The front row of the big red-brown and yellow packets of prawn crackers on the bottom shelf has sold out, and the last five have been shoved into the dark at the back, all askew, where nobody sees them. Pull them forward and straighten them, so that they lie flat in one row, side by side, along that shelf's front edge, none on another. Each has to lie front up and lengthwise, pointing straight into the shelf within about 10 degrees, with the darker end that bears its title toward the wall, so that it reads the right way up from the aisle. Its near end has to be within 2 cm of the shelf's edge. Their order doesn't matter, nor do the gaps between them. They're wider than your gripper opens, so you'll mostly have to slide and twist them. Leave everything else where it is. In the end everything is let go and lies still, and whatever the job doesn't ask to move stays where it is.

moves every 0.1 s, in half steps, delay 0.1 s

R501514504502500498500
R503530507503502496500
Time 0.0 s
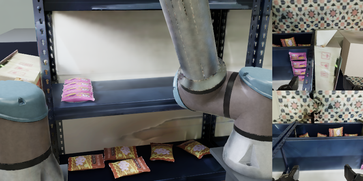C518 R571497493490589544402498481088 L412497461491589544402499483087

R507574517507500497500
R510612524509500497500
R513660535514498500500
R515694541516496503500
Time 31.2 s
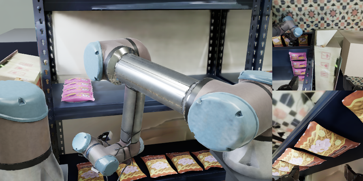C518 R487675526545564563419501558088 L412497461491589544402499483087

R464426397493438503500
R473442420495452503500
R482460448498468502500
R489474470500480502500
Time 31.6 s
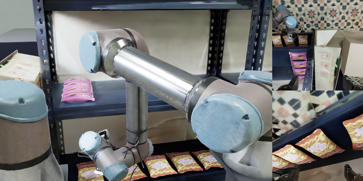C518 R483666513526566570406501534088 L412497461491589544402499483087

R492484485500490502500
R495490493
R496494497
R498494500
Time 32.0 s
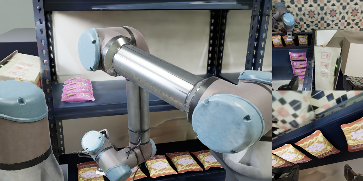C518 R482664510521567571404501528088 L412497461491589544402499483087

R498496502
R498496502
hold
hold
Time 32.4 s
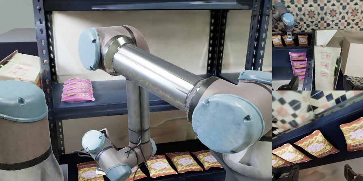C518 R482663510521567571404500528088 L412497461491589544402499483087

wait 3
R506510513
R510516528502498498500
R521536566504496499500
R534556601505494497500
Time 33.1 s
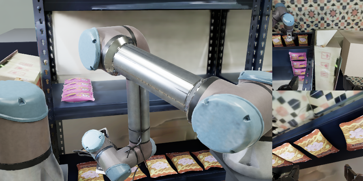C518 R482664511521567572404500528088 L412497461491589544402499483087

R546578639507492497500
R555596667509490497500
R557608670509490497500
R556614663509490497500
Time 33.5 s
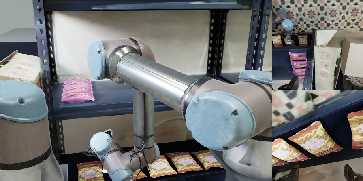C518 R486672526519565574403500525088 L412497461491589544402499483087

R546598627508492499500
R535580593506494499500
R523554557
R515532531
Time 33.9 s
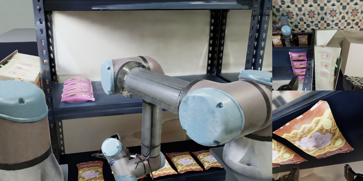C518 R491683543517562577402500521088 L412497461491589544402499483087

R510518516
R505510507
R504506503
R502504500
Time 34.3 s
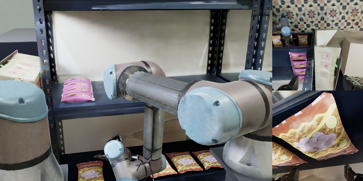C518 R492686546516561577402500521088 L412497461491589544402499483087

R502504498
hold
hold
hold
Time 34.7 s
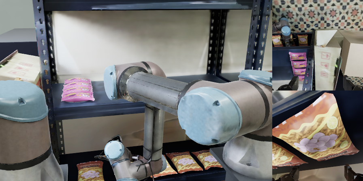C518 R493687546516561577402500521088 L412497461491589544402499483087

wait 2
R500506500
R498514500
R498536500
R498556500
R498564500
